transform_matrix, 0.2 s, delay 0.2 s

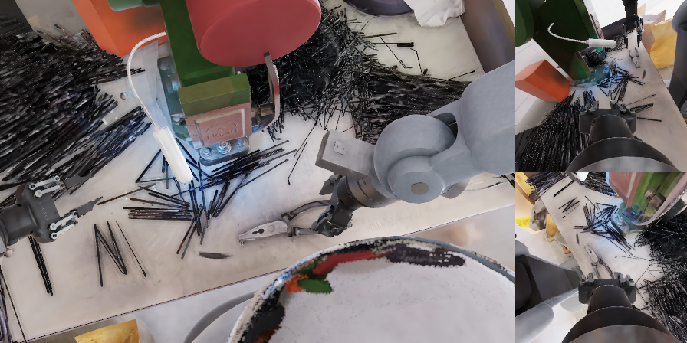R 238 -104 47, 5 28 -96, 84 -53 -10, 60. L 362 236 71, 35 -66 -66, -92 -12 -37, 34. Camera 89 37 943, 26 -7 -96, -26 -97 0
right matrix: 0.540 0.840 0.055 0.238 0.800 -0.532 0.275 -0.104 0.260 -0.105 -0.960 0.047; gripper: 0.060
left matrix: -0.167 -0.922 0.350 0.362 -0.740 -0.118 -0.662 0.236 0.651 -0.370 -0.663 0.071; gripper: 0.034

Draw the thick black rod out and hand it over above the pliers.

right matrix: 0.681 0.729 0.059 0.239 0.703 -0.675 0.226 -0.119 0.205 -0.112 -0.972 0.049
left matrix: -0.347 -0.882 0.318 0.318 -0.716 0.030 -0.697 0.203 0.606 -0.469 -0.642 0.076; gripper: 0.035
